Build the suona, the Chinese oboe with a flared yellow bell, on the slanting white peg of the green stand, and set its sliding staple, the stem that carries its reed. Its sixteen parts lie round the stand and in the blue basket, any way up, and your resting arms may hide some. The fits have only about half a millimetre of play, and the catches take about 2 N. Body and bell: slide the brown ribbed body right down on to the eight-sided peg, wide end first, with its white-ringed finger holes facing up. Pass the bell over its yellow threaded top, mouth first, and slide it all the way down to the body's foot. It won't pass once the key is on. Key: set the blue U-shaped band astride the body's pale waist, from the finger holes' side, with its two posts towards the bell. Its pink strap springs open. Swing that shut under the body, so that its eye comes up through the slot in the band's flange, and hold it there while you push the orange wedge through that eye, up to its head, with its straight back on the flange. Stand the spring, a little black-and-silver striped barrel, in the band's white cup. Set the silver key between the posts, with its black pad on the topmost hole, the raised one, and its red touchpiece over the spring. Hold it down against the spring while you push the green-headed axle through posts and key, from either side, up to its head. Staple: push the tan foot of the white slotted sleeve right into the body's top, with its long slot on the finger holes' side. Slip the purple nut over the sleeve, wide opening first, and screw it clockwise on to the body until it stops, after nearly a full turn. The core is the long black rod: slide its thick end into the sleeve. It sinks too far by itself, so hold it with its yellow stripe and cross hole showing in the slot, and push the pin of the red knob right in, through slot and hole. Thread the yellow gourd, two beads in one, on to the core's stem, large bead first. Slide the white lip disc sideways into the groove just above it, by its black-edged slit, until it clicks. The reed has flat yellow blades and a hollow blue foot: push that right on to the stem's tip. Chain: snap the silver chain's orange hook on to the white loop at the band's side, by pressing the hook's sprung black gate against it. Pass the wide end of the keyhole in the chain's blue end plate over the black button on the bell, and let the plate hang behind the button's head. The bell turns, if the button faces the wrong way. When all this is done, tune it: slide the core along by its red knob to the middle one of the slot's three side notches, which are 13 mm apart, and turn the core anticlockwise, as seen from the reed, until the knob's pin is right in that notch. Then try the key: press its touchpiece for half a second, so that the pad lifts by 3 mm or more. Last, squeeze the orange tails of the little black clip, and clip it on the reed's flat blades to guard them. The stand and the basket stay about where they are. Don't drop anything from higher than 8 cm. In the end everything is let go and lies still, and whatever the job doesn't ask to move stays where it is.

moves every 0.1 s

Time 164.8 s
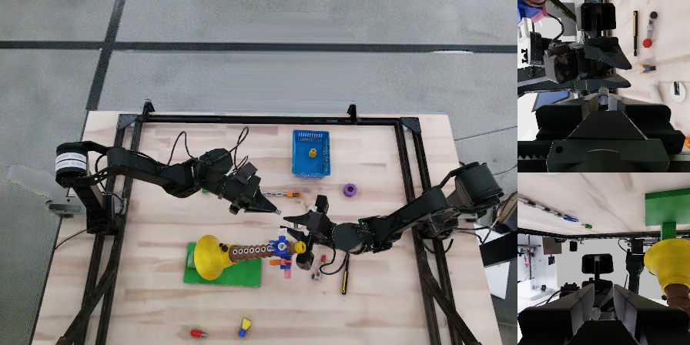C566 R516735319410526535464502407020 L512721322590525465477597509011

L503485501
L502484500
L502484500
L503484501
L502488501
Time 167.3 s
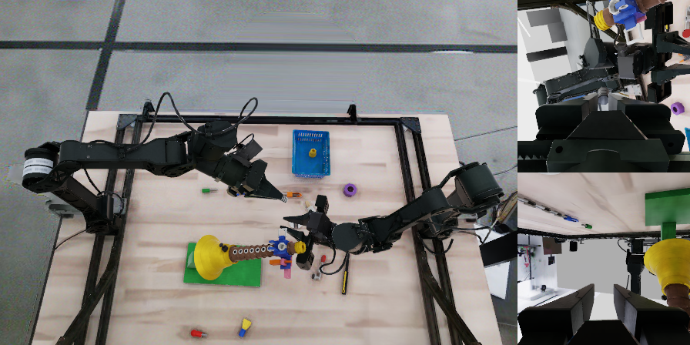C566 R516735319410526535464502407020 L513688318588534467474593527011

L499491495506501501490
L500493493508502502490
L500493490512504503490
L500494491512504502490
L500497491513504502490
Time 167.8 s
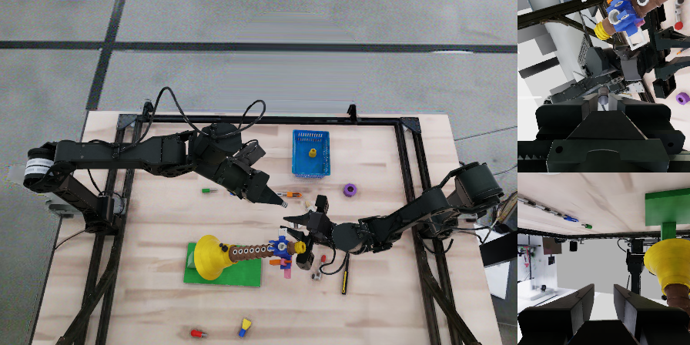C566 R516735319410526535464502407020 L513685314585542468473587542011

L501498490515504503490
L501500487517506504490
L501502488517507504490
L501503488517507504490
L501504488517507504490
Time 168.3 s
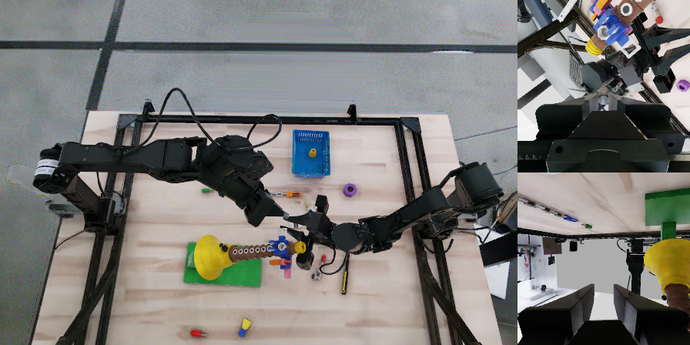C566 R516735319410526535464502407020 L514686307578556473475568569012

L500505488517508504490
L499506488516508504490
L498505489516509504490
L497505490516509504490
L496504490516509504490
